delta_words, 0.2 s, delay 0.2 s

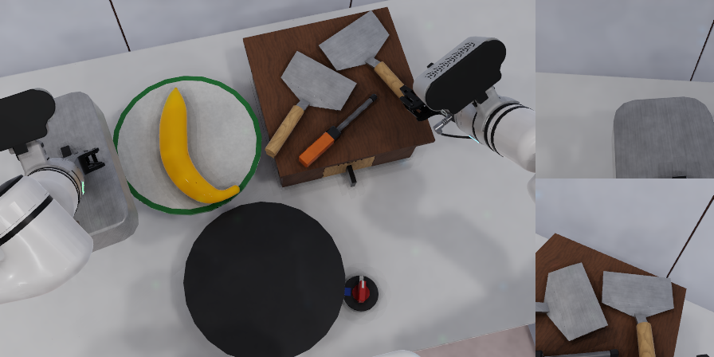R 211 817 424, -24 72 65, 78 -26 58, 41. L -255 805 302, -19 85 49, 93 0 37, 12. Camera 1024, 0 94 33, 100 0 0

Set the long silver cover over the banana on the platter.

R right 0 tipaway 0 open 1 L right 59 up 2 away 22 tipaway 1 ccw 3 close 12
